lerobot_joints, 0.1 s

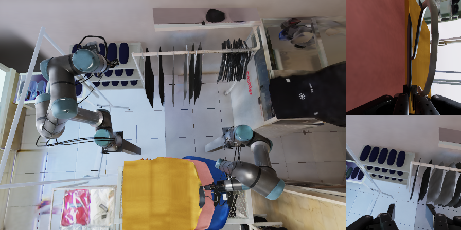R joints 191 -107 54 -38 -64 91, -288 -315 662, -44 -7 -89, -18 98 1, 53. L joints 58 -49 143 -236 -136 122, 360 187 78, 9 -90 -42, -1 -42 91, 7. Camera 200 -12 1492, -26 1 -96, 4 100 0
{"right_j1.pos": 191.3, "right_j2.pos": -107.0, "right_j3.pos": 54.3, "right_j4.pos": -38.2, "right_j5.pos": -63.5, "right_j6.pos": 90.7, "right_grip.pos": 61, "left_j1.pos": 58.2, "left_j2.pos": -49.5, "left_j3.pos": 143.0, "left_j4.pos": -236.2, "left_j5.pos": -136.1, "left_j6.pos": 122.0, "left_grip.pos": 8}

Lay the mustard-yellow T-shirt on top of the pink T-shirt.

{"right_j1.pos": 191.3, "right_j2.pos": -107.0, "right_j3.pos": 54.3, "right_j4.pos": -38.2, "right_j5.pos": -63.5, "right_j6.pos": 90.7, "right_grip.pos": 60, "left_j1.pos": 58.6, "left_j2.pos": -48.4, "left_j3.pos": 143.0, "left_j4.pos": -237.1, "left_j5.pos": -136.5, "left_j6.pos": 122.3, "left_grip.pos": 0}
